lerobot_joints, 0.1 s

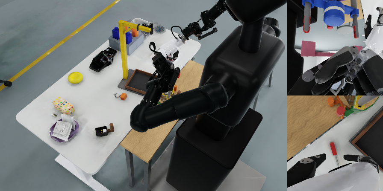R joints 92 -25 -49 77 -87 -27 9, 414 -135 134, -10 9 -99, 53 85 2, 33, tips -15 117 192, -16 176 201, -26 128 150, -48 134 143, -69 139 137. L joints -55 38 -33 -123 63 -9 44, 315 3 307, -32 -80 -51, 92 -38 2, 19, tips 57 135 191, 60 177 200, 60 135 146, 80 139 136, 101 145 128. Camera -145 775 1143, 40 -48 -78, -77 -64 0
{"right_j1.pos": 91.9, "right_j2.pos": -24.6, "right_j3.pos": -49.0, "right_j4.pos": 76.9, "right_j5.pos": -87.3, "right_j6.pos": -27.3, "right_j7.pos": 9.0, "right_grip.pos": 34, "right_thumb_x.pos": -14.7, "right_thumb_y.pos": 117.3, "right_thumb_z.pos": 192.2, "right_index_x.pos": -15.8, "right_index_y.pos": 176.4, "right_index_z.pos": 200.6, "right_middle_x.pos": -26.3, "right_middle_y.pos": 127.5, "right_middle_z.pos": 149.7, "right_ring_x.pos": -47.7, "right_ring_y.pos": 133.9, "right_ring_z.pos": 143.5, "right_little_x.pos": -68.8, "right_little_y.pos": 139.3, "right_little_z.pos": 137.3, "left_j1.pos": -54.9, "left_j2.pos": 37.9, "left_j3.pos": -32.6, "left_j4.pos": -123.3, "left_j5.pos": 62.7, "left_j6.pos": -8.8, "left_j7.pos": 43.5, "left_grip.pos": 19, "left_thumb_x.pos": 57.4, "left_thumb_y.pos": 135.4, "left_thumb_z.pos": 190.7, "left_index_x.pos": 60.1, "left_index_y.pos": 177.2, "left_index_z.pos": 200.3, "left_middle_x.pos": 59.8, "left_middle_y.pos": 135.4, "left_middle_z.pos": 146.1, "left_ring_x.pos": 79.7, "left_ring_y.pos": 139.3, "left_ring_z.pos": 136.2, "left_little_x.pos": 100.6, "left_little_y.pos": 144.6, "left_little_z.pos": 128.3}

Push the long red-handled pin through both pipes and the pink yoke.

{"right_j1.pos": 88.0, "right_j2.pos": -23.8, "right_j3.pos": -47.6, "right_j4.pos": 73.3, "right_j5.pos": -90.6, "right_j6.pos": -28.0, "right_j7.pos": 9.5, "right_grip.pos": 33, "right_thumb_x.pos": -14.7, "right_thumb_y.pos": 117.4, "right_thumb_z.pos": 192.2, "right_index_x.pos": -15.9, "right_index_y.pos": 175.8, "right_index_z.pos": 200.5, "right_middle_x.pos": -26.3, "right_middle_y.pos": 127.5, "right_middle_z.pos": 149.7, "right_ring_x.pos": -47.7, "right_ring_y.pos": 133.9, "right_ring_z.pos": 143.5, "right_little_x.pos": -68.8, "right_little_y.pos": 139.3, "right_little_z.pos": 137.3, "left_j1.pos": -54.9, "left_j2.pos": 37.9, "left_j3.pos": -32.6, "left_j4.pos": -123.3, "left_j5.pos": 62.7, "left_j6.pos": -8.8, "left_j7.pos": 43.5, "left_grip.pos": 0, "left_thumb_x.pos": 57.4, "left_thumb_y.pos": 135.2, "left_thumb_z.pos": 190.8, "left_index_x.pos": 60.1, "left_index_y.pos": 177.3, "left_index_z.pos": 200.4, "left_middle_x.pos": 59.8, "left_middle_y.pos": 135.4, "left_middle_z.pos": 146.1, "left_ring_x.pos": 79.7, "left_ring_y.pos": 139.3, "left_ring_z.pos": 136.2, "left_little_x.pos": 100.6, "left_little_y.pos": 144.6, "left_little_z.pos": 128.3}
